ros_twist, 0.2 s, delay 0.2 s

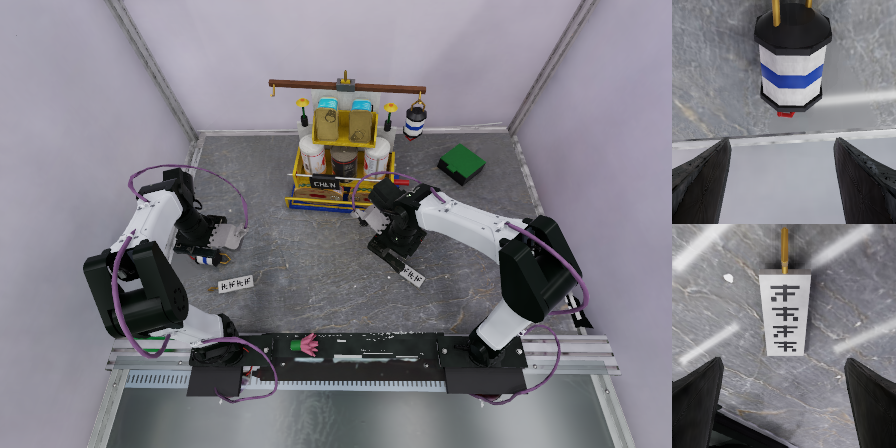R 224 -133 75, 4 6 -100, 80 -60 0, 69. L 259 414 98, 3 1 -100, -99 14 -3, 58. Camera -108 16 857, 49 3 -87, 1 -100 -3

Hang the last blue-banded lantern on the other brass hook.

right_twist: {linear: {x: 0.000, y: 0.000, z: 0.000}, angular: {x: 0.00, y: 0.00, z: 0.00}}
right_gripper: {position: 0.071}
left_twist: {linear: {x: 0.002, y: 0.001, z: 0.003}, angular: {x: 0.01, y: -0.02, z: -0.02}}
left_gripper: {position: 0.058}
